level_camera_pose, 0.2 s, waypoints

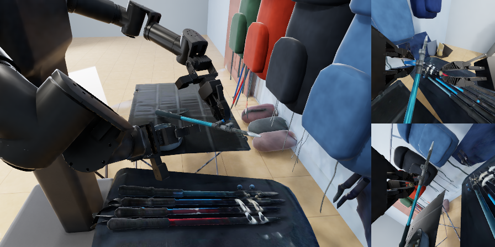R 34 445 631, 82 15 56, -52 60 60, 13. L 139 433 680, 39 65 -66, -42 76 50, 18. Camera 627, 0 56 83, 100 0 0
R508611408582515556448560560013 L535608420539565434458576550018

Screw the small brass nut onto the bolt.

R514611405579506561452567556000 L535608420539565434458576550000
